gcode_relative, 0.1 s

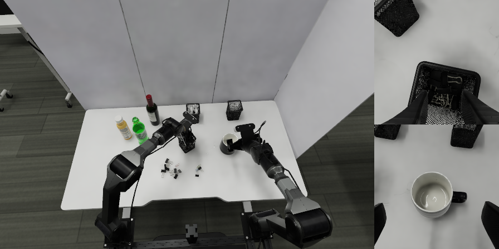R 334 -248 200, 64 12 -75, 18 -98 -1, 99. L 406 -8 133, 32 -24 -92, -70 -71 -6, 33. Camera -95 -14 1040, 53 0 -85, -3 -100 -2

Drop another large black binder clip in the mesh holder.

T1 G91 G1 X0.0 Y0.0 Z0.0 A0.0 B0.0 C0.0 S99.4
T2 G91 G1 X-9.8 Y8.2 Z5.3 A0.6 B0.5 C1.9 S32.7
